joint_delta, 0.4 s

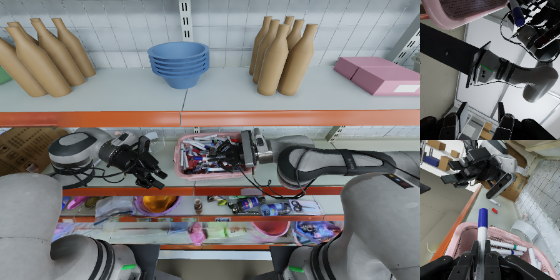R joints 99 -85 -123 -161 -48 175 -100, 337 4 146, 5 96 -28, 91 7 41, 13. L joints -68 -74 109 -156 15 110 -3, 219 165 178, -44 -88 -19, 27 -33 91, 45. Camera -29 2 622, 70 1 -71, 1 -100 -1

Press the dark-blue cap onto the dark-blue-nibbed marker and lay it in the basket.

R559484504578488576488488 L511497501504493478521499
